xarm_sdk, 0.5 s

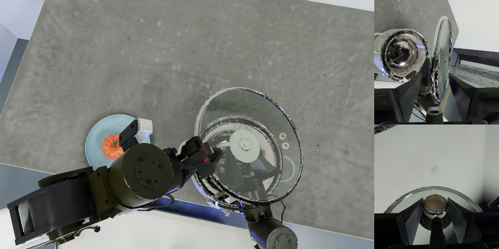R 266 -96 269, 86 45 24, -51 78 37, 45. L 221 -31 355, 44 -63 -64, 36 -53 77, 50. Camera 168 -6 813, 23 5 -97, 19 -98 0
right.set_servo_cartesian([265.8, -96.1, 269.4, 57.4, 64.1, 87.7])
right.set_gripper_position(435)
left.set_servo_cartesian([221.2, -30.5, 355.0, 129.7, -0.1, 34.5])
left.set_gripper_position(485)

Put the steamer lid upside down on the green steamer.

right.set_servo_cartesian([265.8, -96.0, 269.5, 57.6, 64.1, 87.8])
right.set_gripper_position(0)
left.set_servo_cartesian([228.6, -42.1, 345.1, 129.4, 0.0, 34.6])
left.set_gripper_position(467)
